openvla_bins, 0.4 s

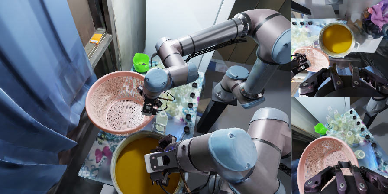R 12 17 899, -8 26 96, 75 65 -11, 32. L 21 204 576, -49 36 80, -27 81 -53, 52. Camera 1036, 0 -55 -84

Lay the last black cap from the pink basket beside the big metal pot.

194 188 148 92 118 223 2 128 128 128 128 128 128 151
